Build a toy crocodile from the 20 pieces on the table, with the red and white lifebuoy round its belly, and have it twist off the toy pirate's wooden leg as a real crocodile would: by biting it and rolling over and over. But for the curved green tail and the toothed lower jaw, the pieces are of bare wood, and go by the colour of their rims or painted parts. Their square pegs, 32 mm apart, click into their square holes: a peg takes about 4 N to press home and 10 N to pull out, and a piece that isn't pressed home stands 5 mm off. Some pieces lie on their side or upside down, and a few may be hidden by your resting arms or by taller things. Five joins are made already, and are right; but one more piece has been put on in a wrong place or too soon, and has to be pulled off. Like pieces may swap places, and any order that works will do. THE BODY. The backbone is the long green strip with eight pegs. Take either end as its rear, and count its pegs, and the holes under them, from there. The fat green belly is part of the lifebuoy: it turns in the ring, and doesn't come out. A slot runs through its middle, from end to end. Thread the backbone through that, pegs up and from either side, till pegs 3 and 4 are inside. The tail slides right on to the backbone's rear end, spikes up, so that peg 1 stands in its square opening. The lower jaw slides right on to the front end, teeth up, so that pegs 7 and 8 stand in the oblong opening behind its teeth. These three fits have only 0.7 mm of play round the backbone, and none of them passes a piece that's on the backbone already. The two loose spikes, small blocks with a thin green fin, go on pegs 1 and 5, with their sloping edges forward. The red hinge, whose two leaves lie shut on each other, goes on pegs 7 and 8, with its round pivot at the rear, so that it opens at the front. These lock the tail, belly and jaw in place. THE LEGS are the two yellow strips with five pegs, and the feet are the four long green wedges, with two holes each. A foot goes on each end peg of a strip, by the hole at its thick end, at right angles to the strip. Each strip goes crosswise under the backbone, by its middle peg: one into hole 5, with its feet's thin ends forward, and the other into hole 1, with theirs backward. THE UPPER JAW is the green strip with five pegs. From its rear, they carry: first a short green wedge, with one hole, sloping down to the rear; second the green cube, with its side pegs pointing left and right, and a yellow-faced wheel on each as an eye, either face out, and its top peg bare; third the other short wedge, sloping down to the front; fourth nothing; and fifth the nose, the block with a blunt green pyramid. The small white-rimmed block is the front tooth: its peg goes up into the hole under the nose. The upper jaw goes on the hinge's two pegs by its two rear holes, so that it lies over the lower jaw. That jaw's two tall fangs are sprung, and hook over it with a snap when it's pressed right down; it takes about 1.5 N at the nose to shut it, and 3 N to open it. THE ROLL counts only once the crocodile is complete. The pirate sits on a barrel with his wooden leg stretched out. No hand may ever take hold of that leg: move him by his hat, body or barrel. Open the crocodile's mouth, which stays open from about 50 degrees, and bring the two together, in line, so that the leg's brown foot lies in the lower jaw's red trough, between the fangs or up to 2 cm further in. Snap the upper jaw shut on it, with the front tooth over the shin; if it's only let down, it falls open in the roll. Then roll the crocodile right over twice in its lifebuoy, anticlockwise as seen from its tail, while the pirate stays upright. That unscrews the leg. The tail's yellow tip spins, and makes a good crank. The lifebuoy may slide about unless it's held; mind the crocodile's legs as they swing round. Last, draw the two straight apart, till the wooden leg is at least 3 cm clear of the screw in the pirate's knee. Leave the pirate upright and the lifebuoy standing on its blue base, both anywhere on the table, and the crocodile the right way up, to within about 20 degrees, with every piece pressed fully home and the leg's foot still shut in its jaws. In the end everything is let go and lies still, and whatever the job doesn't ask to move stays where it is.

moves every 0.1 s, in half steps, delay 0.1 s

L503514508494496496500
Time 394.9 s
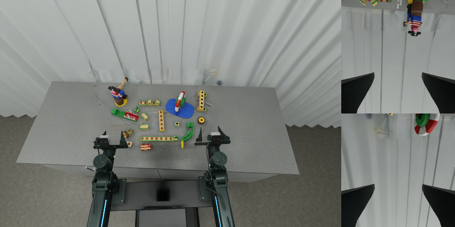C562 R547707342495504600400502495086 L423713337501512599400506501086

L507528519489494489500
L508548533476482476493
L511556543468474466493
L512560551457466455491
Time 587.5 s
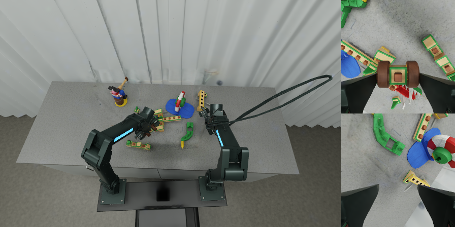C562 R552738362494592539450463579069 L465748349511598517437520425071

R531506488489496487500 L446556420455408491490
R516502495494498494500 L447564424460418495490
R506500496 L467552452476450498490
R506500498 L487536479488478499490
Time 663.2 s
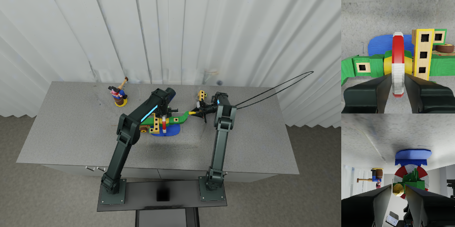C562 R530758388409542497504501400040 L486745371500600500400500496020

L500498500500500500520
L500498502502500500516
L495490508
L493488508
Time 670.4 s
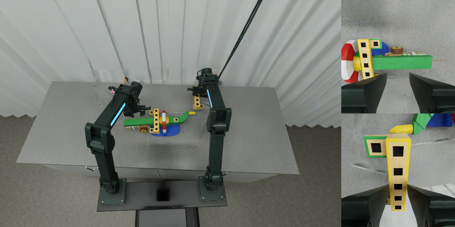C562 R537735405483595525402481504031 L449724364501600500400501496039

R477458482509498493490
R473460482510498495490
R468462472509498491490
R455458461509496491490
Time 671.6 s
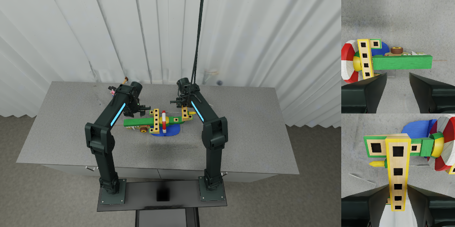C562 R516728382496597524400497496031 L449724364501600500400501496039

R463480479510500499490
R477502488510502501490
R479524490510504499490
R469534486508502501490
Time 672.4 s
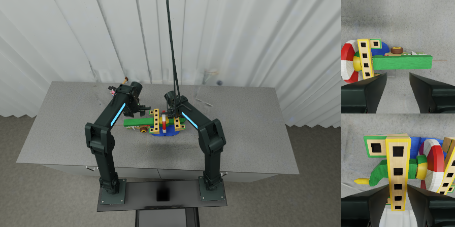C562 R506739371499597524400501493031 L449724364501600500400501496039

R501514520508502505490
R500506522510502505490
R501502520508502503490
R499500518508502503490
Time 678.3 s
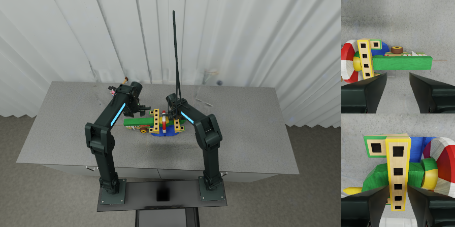C562 R506749374498598521400499494031 L449724364501600500400501496039

R502496506
R502498506
R502498506
R502496506
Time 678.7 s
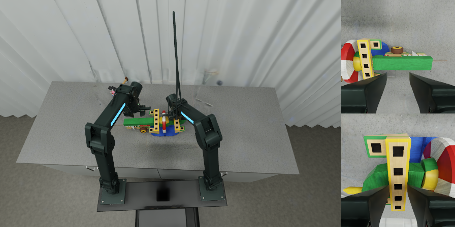C562 R506749374498598521400499494031 L449724364501600500400501496039

R502496506
R502496506
R502496506
R502496506
R500496506
R500496506
R500496504
R500496504
R500496504
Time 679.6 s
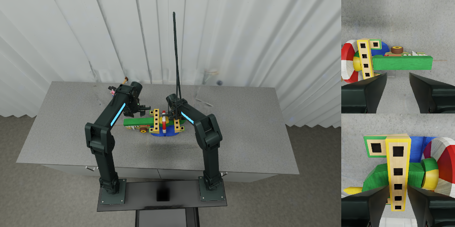C562 R506749374497598522400499494031 L449724364501600500400501496039

R500496502
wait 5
R502504498498500498490
R504510494496500496490
R505516490494500496490
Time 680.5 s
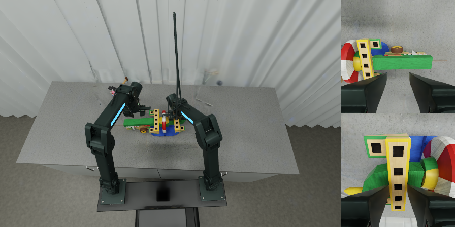C562 R506749374497598522400499494031 L449724364501600500400501496039

R505522488494500496490
R505520488494500496490
R507522484492500495490
R507524480490500495490
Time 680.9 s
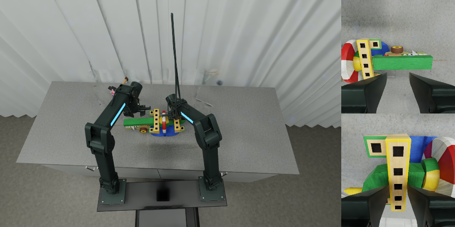C562 R506750374498598522400500494031 L449724364501600500400501496039

R510526479488500495490
R510528477488500495490
R510528475488498495490
R510528475488498497490
R508528475488500497490
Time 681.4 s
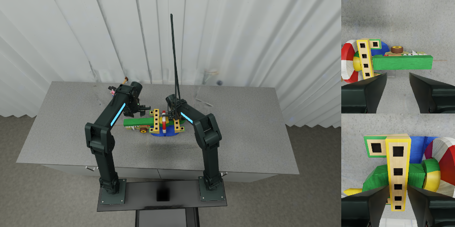C562 R506751374498598522400499494031 L449724364501600500400501496039

R508528475488500495490
R508526475488500495490
R510526477488498495490
R510528475486498495490
R510528475488500495490
R508528475488500495490
R503510490494500498490
R500492504502500502490
R500496502502500502518
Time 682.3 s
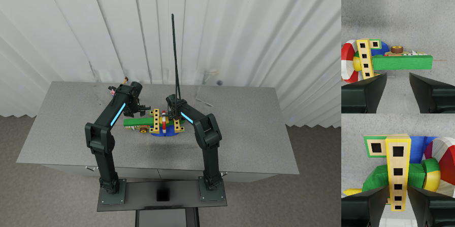C562 R506751374498598522400499494031 L449724364501600500400501496039

R500498500500500500518
R500500498500500500513
hold
hold
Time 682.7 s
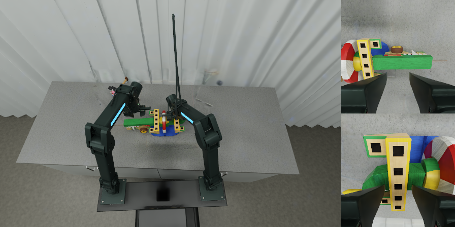C562 R506751374498598522400499494048 L449724364501600500400501496039

hold
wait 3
R500486496
R502474494
R517446491488478501500
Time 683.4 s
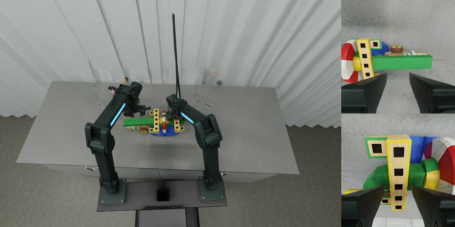C562 R506749373498598522400499494048 L449724364501600500400501496039

R529426490478456504500
R550452498469432516500
R562492503462414523500
R562522505467408536500
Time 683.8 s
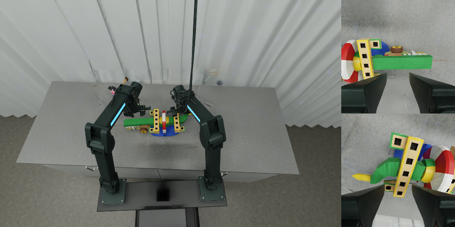C562 R513738375488599509406491468048 L449724364501600500400501496039

R552526502474406548500
R542520503491410562500
R538522505503416572500
R538520507518428580500
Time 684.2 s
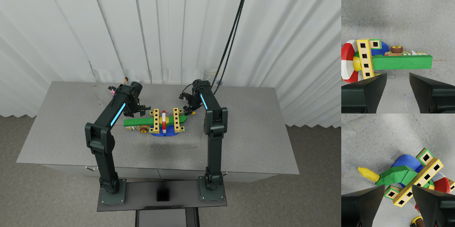C562 R525743379462591484441464428048 L449724364501600500400501496039

R537520511530436584500
R539518515546450584500
R539518517556462582500
R542518523563478575500
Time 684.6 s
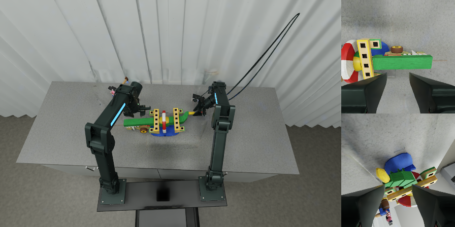C562 R536749383426566483494469405048 L449724364501600500400501496039

R544522527565488567500
R519518519547496546500
R489514509526500526500
R478502504511500515500
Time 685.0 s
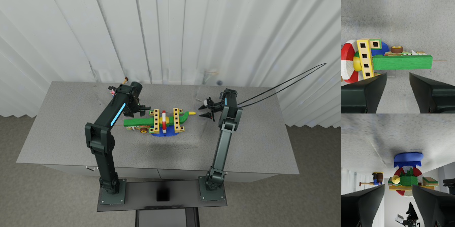C562 R542755387411546496504499400048 L449724364501600500400501496039

R484496503503500508500
R496492502497504508500
R498496498496504506500
R496496498496504506500
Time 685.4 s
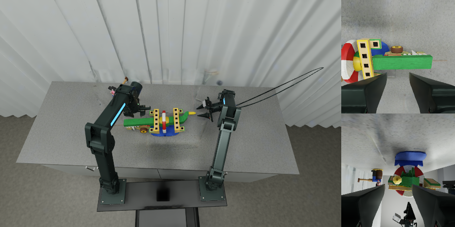C562 R540755387411545496506502400048 L449724364501600500400501496039

R496496498496504506500
R498494500498502506500
R498496500
hold
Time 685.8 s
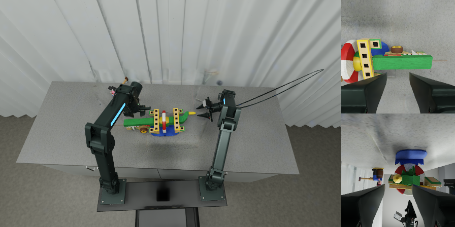C562 R540754388410543497504502400048 L449724364501600500400501496039

R498504498
hold
hold
hold
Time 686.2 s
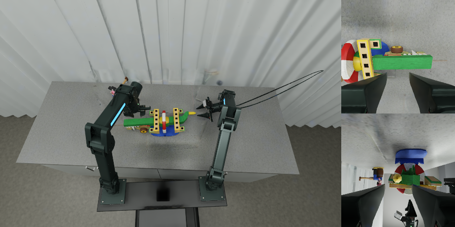C562 R540754387409542497504501400048 L449724364501600500400501496039

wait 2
R490504501
R478508502
R466514504
R460514505
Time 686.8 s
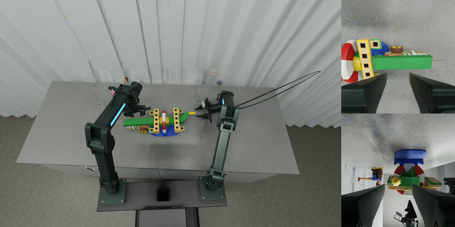C562 R536757387409542495505499400048 L449724364501600500400501496039

R465510507
R471508508
R483502507
R491498507
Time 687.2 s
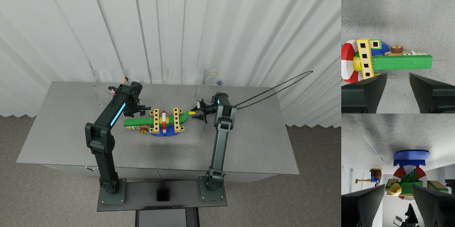C562 R530759387409542495505500400048 L449724364501600500400501496039

R498494506502502498460
R500494506502502498460
R500494506502502498472
R500496504502500500489
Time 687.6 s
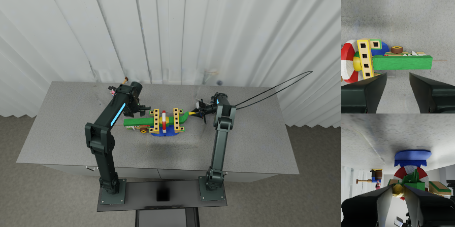C562 R530759387409542496504500400018 L449724364501600500400501496039

R500496504502500500489
R500496504502500500489
R502490500
R502484500
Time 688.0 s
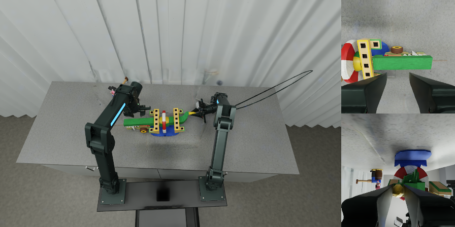C562 R530759387410543496504500400018 L449724364501600500400501496039

R502472494
R503462488
R506456476
R506454466
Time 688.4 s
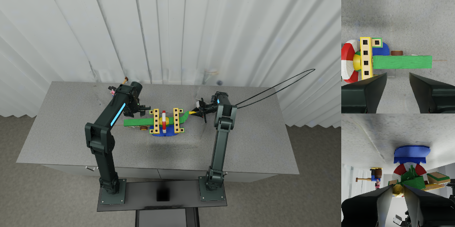C562 R530755386410543496504501400018 L449724364501600500400501496039

R505460458
R505468456
R505480452 L482506503494486496500
R506486450 L466510506489474489500
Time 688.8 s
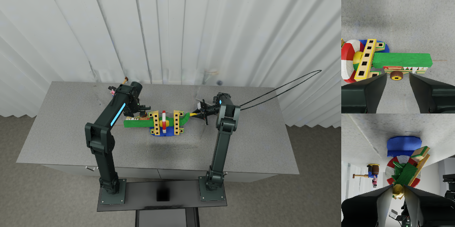C562 R530748377409542497504500400018 L449724364502600499400502495039

R506498450 L443518512480446478506
R506506450 L435522511472426470506
R506518450 L437520509466414465506
R505526452 L443518508465412463500
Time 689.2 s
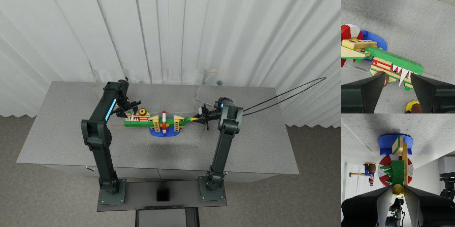C562 R531748368409541498503500400018 L436728367521597489413513453046

R505538458 L451516506465414461505
R505544462 L451516506463414461500
R504554472500496494490 L451516510463414461505
R506562478501496492490 L449518512463414461500
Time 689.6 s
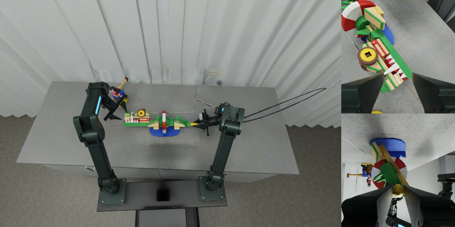C562 R531753362408539499502500400018 L426731369549586489455515412051

R505560488501496492490 L451528514465420461500
R504550498502496494490 L457540515467426461500
R506534502 L487540509478456474500
R504524504 L514532505489480487500
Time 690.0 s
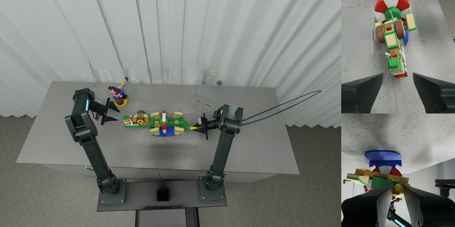C562 R531761361409541497503499400018 L418736372567574500496503400053

R504514502 L522514502496496496500
R504510502 L512506499
R504506502 L500500498
R504506502
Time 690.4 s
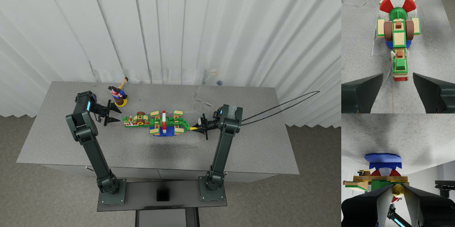C562 R531762361409541497503500400018 L421739372570572501500501400053

R504506500
R504506500
R504506500
R504506500
R504504500
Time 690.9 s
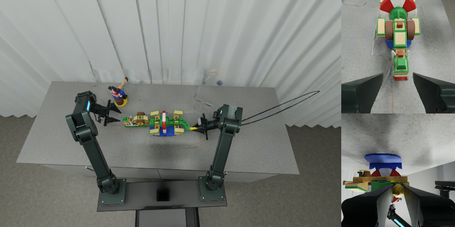C562 R531763361409542497504500400018 L420740372570572501500501400053

hold
hold
hold
hold
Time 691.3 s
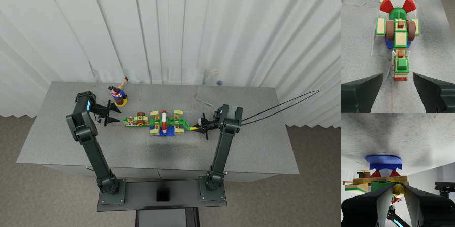C562 R531763361409542497504501400018 L421739372570571501501500400053

hold
L507512492506498498500
L511524487512496495500
L520532495512496497500
L525532508508498501500
L527526512
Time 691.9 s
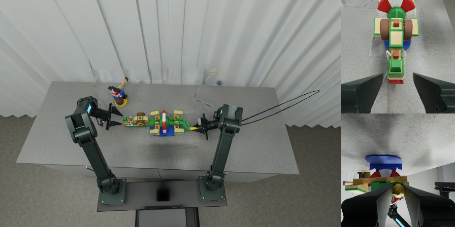C562 R531763361409542497504501400018 L424745369572570505503504400053

L523522512
L513514509
L508508507
L504506504502500500471
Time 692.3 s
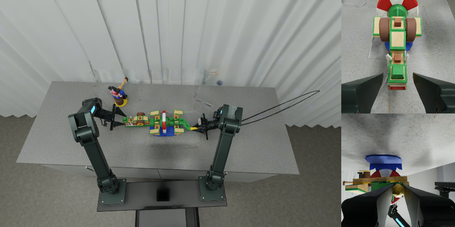C562 R531763361409542497504501400018 L427747370571570505503504400053

L502504504502502500471
L502502504502502500482
L502502502502502500494
L502502502502500500494
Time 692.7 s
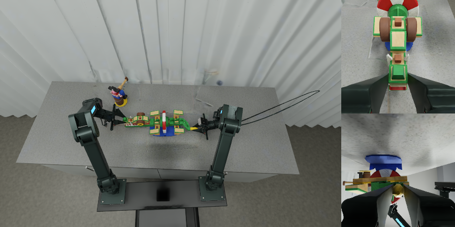C562 R531763361409542497504500400018 L427747370571570506503505400031

L502502502502500500494
L502498502502500502504
L504492502502500504500
L506482500501500508500
L506474500501500512500
L512458499501500518500
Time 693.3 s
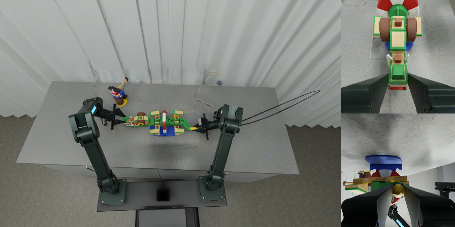C562 R532763361410543497504500400018 L428745370568573506503505400031

L520446497498498522500
R496498500 L530436496498498524500
R496498500 L538432495498496522500
L548432496498496522500
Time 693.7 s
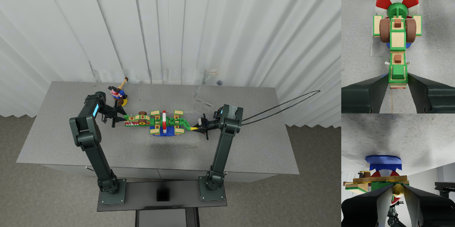C562 R532763361410543497504500400018 L431737370554584506502505400031

L552436498498496522500
L560442498498496522500
L564448499501496520500
L558460498501496514500
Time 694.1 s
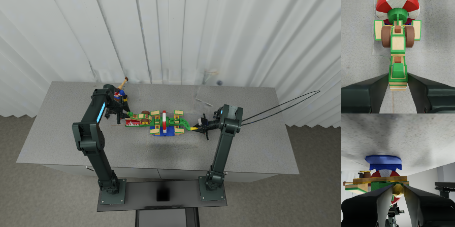C562 R532763361410542497504500400018 L440727370536593506502505400031

L548474500500498506500
L538484501498498502500
L534486500500498500500
L530488500500500500500
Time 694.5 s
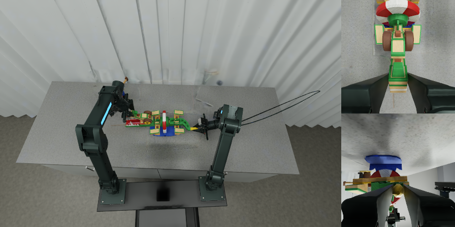C562 R531763361409542497504500400018 L445724370529596506503505400031

L526490500
L526492500500500498500
L526492500500500500500
L526492500
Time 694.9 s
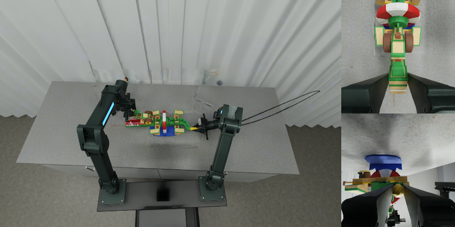C562 R531763361409542497504500400018 L447722370526596506503505400031

L520496499
L514498501
L514498501
L514498501
L514498501
L512498501
L510498501
L510500501
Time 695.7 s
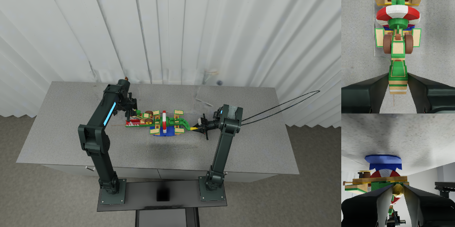C562 R531763361409542497504500400018 L449722370525597506503505400031

L508500501
L506500500
hold
L496504500
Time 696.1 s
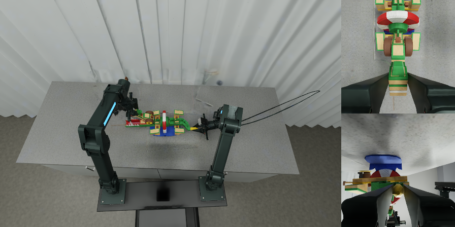C562 R531763361409542497504500400018 L451721370529596506503505400031

L494504500
L492504499500500506500
L492504499500500506500
L492506499500500506500
L490506499500500506500
L490504499
L490504501500498506521
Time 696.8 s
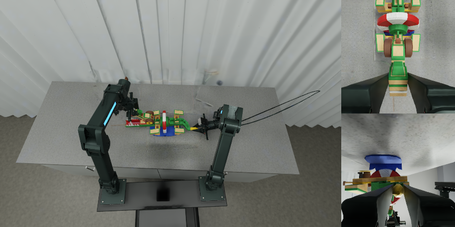C562 R531763361409542497504500400018 L451721370529595506503505400031

L490504499500498506521
L488504501500498506514
L484500503502498506500
L486498501502498506500
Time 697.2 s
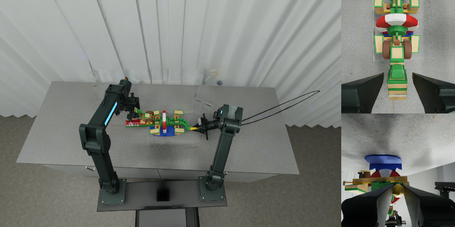C562 R531763361409542497504500400018 L452722370529595505502504400051

L492498501
L496498500
hold
hold
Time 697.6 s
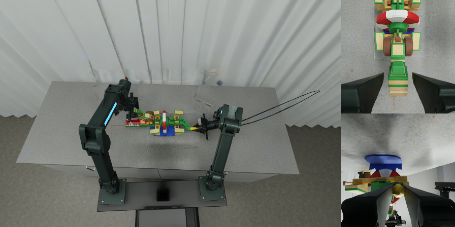C562 R531763361409542497504500400018 L451722370527596506502505400051

L496486500
L492472497
L473448508501502508500
L459432519503504518500
L436466555507512545500
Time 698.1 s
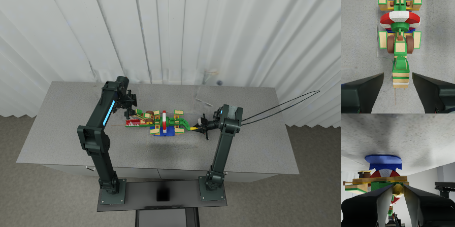C562 R531763361409542497504500400018 L448715372525597508503507400051

L422512585505518567500
L419544596506522583500
L423546593508522587500
L429542591512522587496
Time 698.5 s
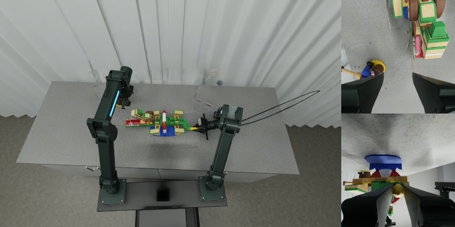C562 R531763361409542497504500400018 L434717390480597514486512402051

L429542595514522587500
L426542603514522589500
L424540611516524589500
L422542605513520575500
